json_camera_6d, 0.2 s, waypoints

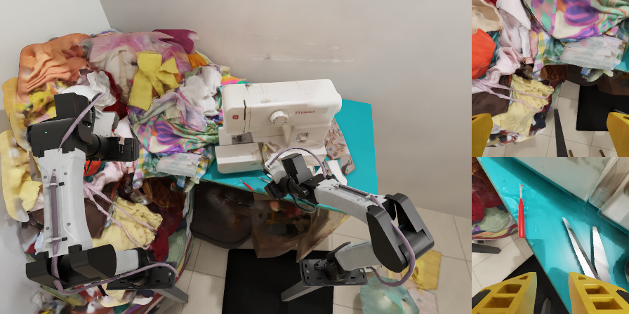R 130 104 929, -44 9 89, 72 -57 41, 24. L -341 -15 708, -2 10 100, 100 -1 2, 94. Camera 888, 2 -56 -83
{"right": {"position": [0.130, 0.104, 0.929], "rotation": [-0.545, -0.819, -0.179, 0.716, -0.566, 0.410], "gripper": 0.024}, "left": {"position": [-0.341, -0.015, 0.708], "rotation": [-0.009, -0.995, 0.096, 1.000, -0.007, 0.024], "gripper": 0.094}}

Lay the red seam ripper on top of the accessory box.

{"right": {"position": [0.080, 0.094, 0.924], "rotation": [-0.568, -0.780, -0.265, 0.656, -0.622, 0.426], "gripper": 0.024}, "left": {"position": [-0.341, -0.015, 0.708], "rotation": [-0.009, -0.995, 0.095, 1.000, -0.006, 0.024], "gripper": 0.094}}
